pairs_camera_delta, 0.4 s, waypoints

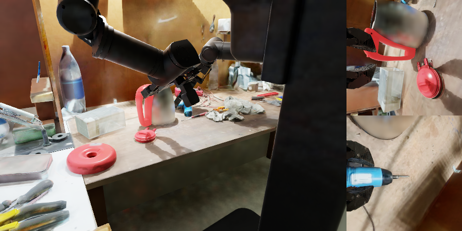R 13 -59 1198, -48 70 53, 31 -43 85, 41. L -100 -81 887, -56 34 76, -66 37 -65, 29. Camera 410, 0 -93 -37

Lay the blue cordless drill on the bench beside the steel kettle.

R: position x=+2 y=+1 z=+3 rotation rx=+0.1 ry=+0.4 rz=-0.4 grip=+21 | L: position x=+0 y=+0 z=+0 rotation rx=-0.1 ry=-0.4 rz=-0.6 grip=+1
